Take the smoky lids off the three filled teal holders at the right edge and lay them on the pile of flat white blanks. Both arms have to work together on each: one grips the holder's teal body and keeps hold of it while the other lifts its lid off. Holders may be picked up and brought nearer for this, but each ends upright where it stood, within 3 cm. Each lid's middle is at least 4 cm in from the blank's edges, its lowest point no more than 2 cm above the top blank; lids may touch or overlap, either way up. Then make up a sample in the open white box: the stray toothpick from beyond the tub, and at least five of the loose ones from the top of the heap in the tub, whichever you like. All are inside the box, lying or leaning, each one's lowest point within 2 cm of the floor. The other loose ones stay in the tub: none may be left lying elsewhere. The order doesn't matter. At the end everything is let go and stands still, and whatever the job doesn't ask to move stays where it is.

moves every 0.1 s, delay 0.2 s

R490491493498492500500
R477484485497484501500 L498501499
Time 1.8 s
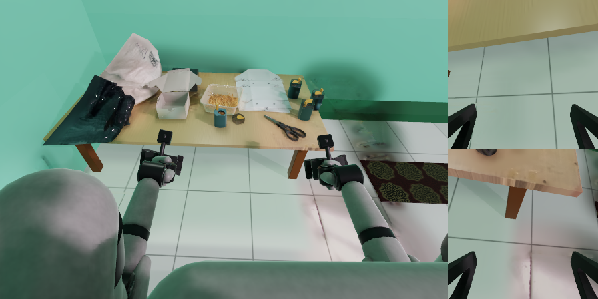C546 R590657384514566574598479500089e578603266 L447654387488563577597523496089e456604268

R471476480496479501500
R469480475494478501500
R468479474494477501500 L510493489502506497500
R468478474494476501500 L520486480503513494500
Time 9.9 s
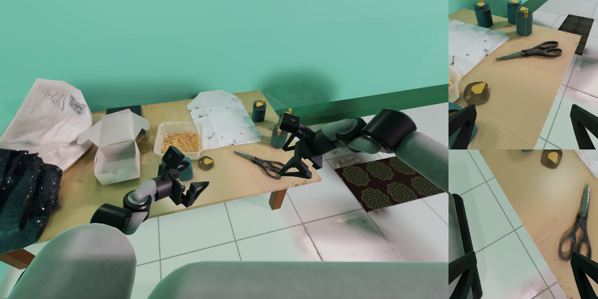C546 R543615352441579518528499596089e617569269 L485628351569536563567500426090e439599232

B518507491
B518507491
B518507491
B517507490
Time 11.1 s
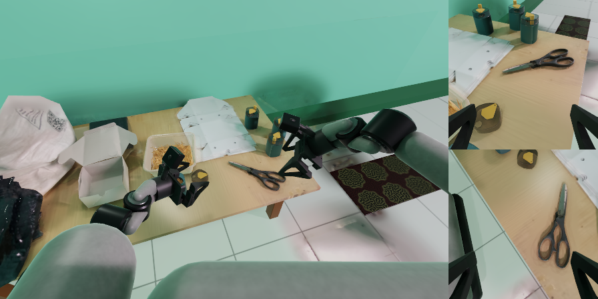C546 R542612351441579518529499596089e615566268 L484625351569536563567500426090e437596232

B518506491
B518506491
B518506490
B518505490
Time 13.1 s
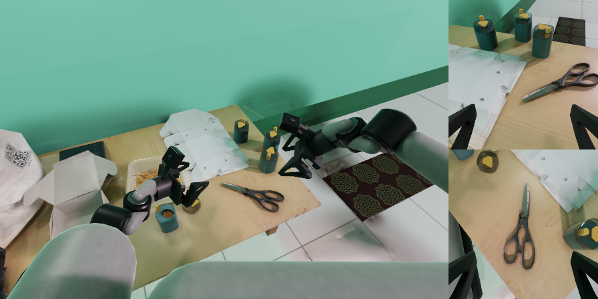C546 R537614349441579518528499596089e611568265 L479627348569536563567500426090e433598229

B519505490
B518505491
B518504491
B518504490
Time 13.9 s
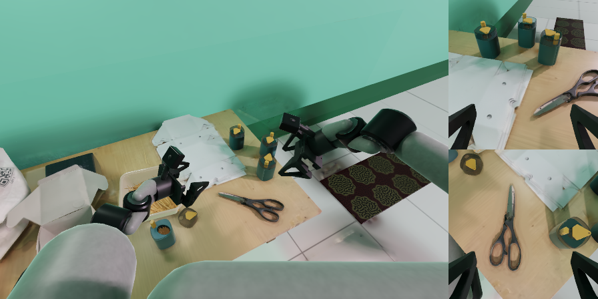C546 R542618348441579518529499596089e615572264 L484630347570536562567500425090e437601229

B519505491
B518505490
B518505490
B518505490
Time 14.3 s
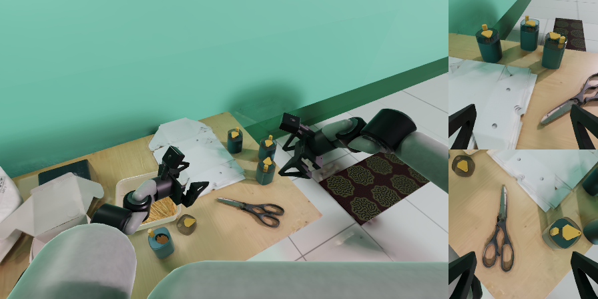C546 R537613350441579518528499596089e611567267 L479625349569536563567500426090e433597230

B518505491
B519505490
B519505490
B519505490
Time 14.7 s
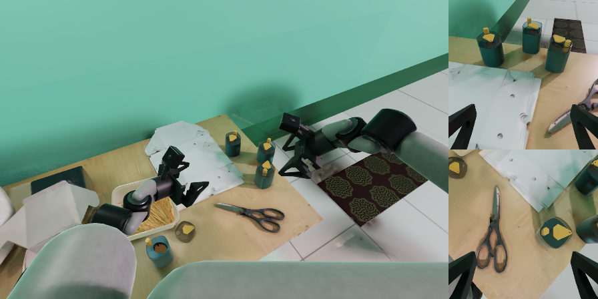C546 R541615351441579519529499596089e614569267 L483628350570536562566500425090e435599232

B519505490
B518505491
B518504491
B518504490
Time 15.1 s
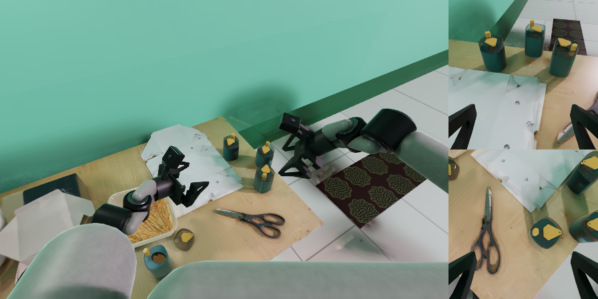C546 R537613346441579519530499595089e609566261 L479625346570536562566500425090e430596228

B519504490
B519505490
B519505491
B519505491
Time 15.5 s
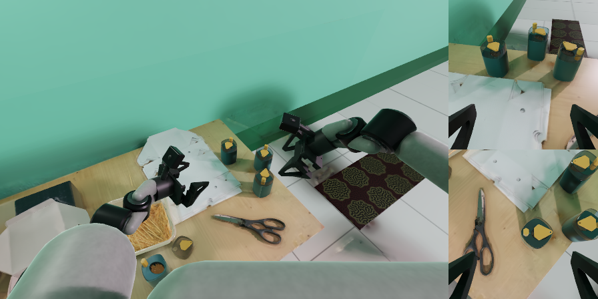C546 R541618352441579518528499596089e615572269 L484631351569536563567500426090e437602233

B518505490
B518505490
B518505490
B519505490
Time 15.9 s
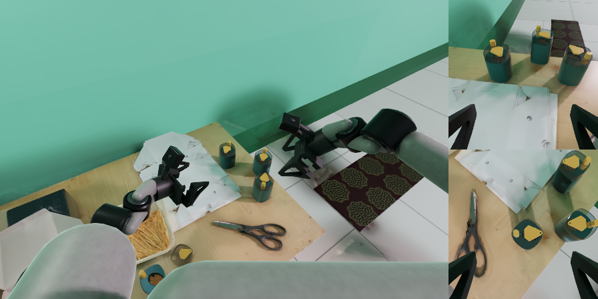C546 R537615346441579519529499596089e610569262 L479627345570536562566500425090e431598227

B519505490
B519505490
B519505491
B518505491
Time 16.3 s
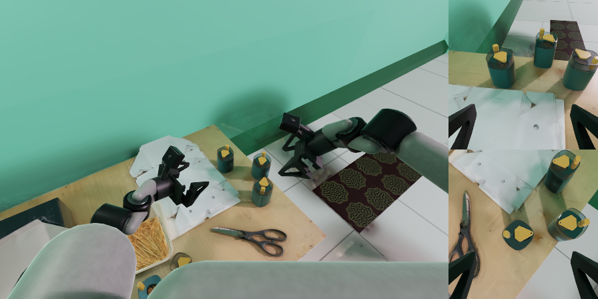C546 R541615350441579518529499596089e614569266 L483627349569536563567500426090e436598231

B518505490
B518505490
B519505490
B519505490
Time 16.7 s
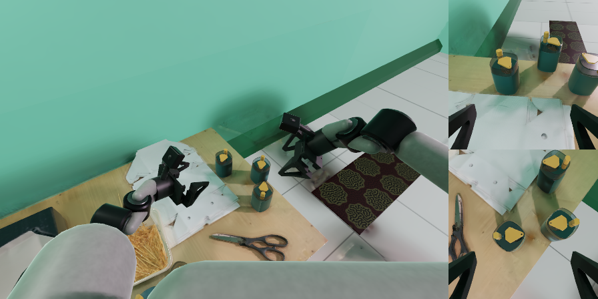C547 R540617348441579518529499596089e613570264 L482629347570536562566500425090e434600229

B519505490
B519505490
B518505491
B518505491
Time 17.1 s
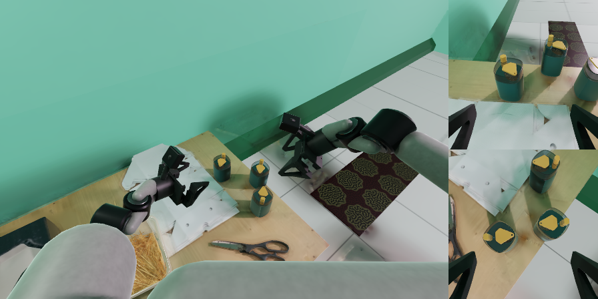C546 R538613353441579517528499596089e613567271 L480626352569536563568500426090e435597233

B518505491
B519505490
B519505490
B519505490
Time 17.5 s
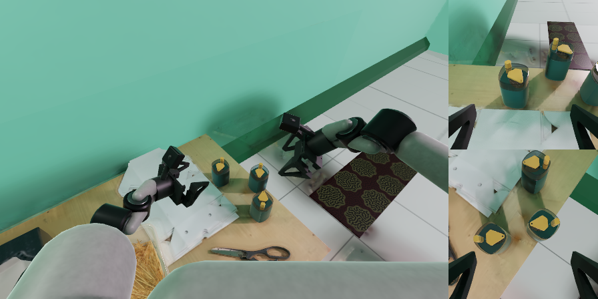C546 R542614352441579518528499596089e616568269 L484627350569536563567500426090e438598232

B514503493
B509502496
hold
hold
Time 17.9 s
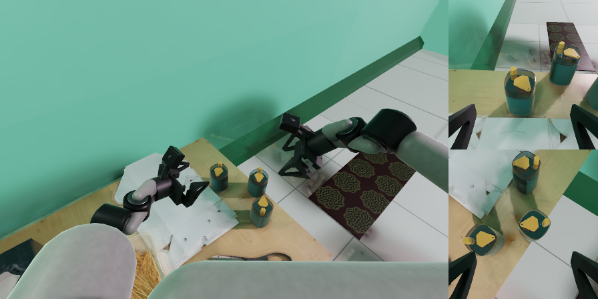C546 R541617350441579519530499595089e613571265 L483629350570536562566500425090e434600232

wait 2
R486503504
R472507508
R455509514
R449507521
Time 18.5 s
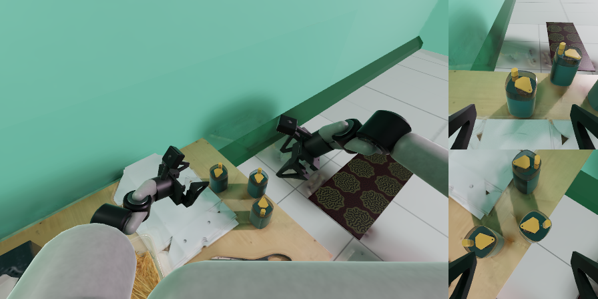C546 R538619349441579517529501596089e611572267 L483629349570536562566500425090e435600231

R443507521502500501495 L502515503
R442507522503500501495 L504529505
R446510520 L505545508e506506515
R450513517 L505548511500500500500e511508520
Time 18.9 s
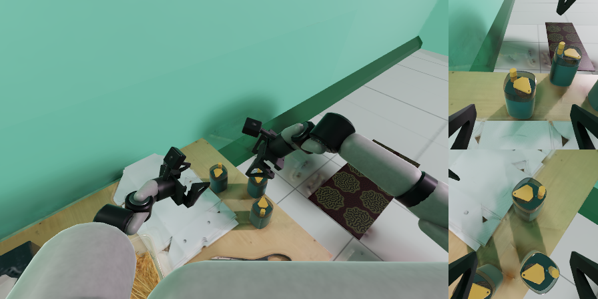C546 R517625356441579517529501596086e598580278 L484633350571535561565500424090e435601233

R462522513 L510540517
R469529510 L516528522
R480529507 L524514526
R487529502 L525508527
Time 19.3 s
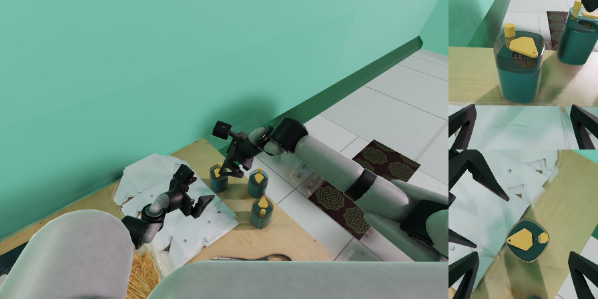C546 R500633362441579518529500596084e583586286 L487652353570537560565499424090e440604240

R492524502 L523502526
R494522501 L521500523
R496512500 L512498514
R497504500 L505497506
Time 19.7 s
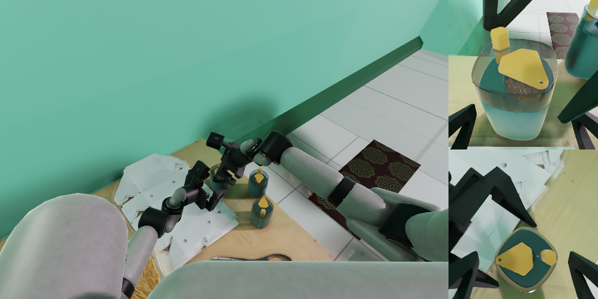C546 R497645363441579518529500596084e577589286 L497657362571537560565499424090e447607249

R497499502 L500499502
R498499502
R499499502
R499499502
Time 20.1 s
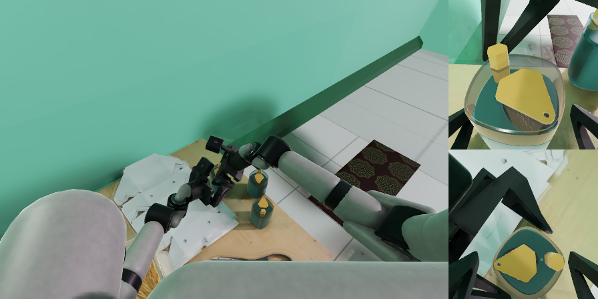C546 R496647363441579518529500596084e576590286 L500656364571536560565499424090e449608252

R499499501
hold
hold
hold
